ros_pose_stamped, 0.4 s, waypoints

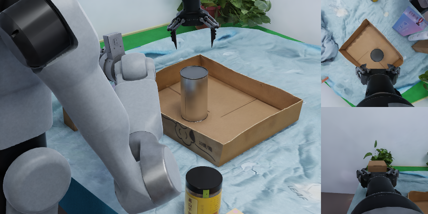R 315 256 230, 0 99 -17, 100 0 0, 95. L 616 73 225, 12 1 -99, -72 69 -8, 102. Camera -332 -904 809, 56 66 -50, 77 -64 0
right_pose: {position: {x: 0.3146, y: 0.2557, z: 0.2305}, orientation: {x: -0.540, y: -0.542, z: -0.457, w: 0.455}}
right_gripper: {position: 0.0955}
left_pose: {position: {x: 0.6164, y: 0.0733, z: 0.2253}, orientation: {x: -0.392, y: 0.918, z: -0.021, w: 0.059}}
left_gripper: {position: 0.1016}

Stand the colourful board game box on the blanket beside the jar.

right_pose: {position: {x: 0.3164, y: 0.1688, z: 0.2426}, orientation: {x: -0.538, y: -0.550, z: -0.451, w: 0.452}}
right_gripper: {position: 0.0957}
left_pose: {position: {x: 0.6166, y: 0.0735, z: 0.2253}, orientation: {x: -0.392, y: 0.918, z: -0.021, w: 0.059}}
left_gripper: {position: 0.1017}
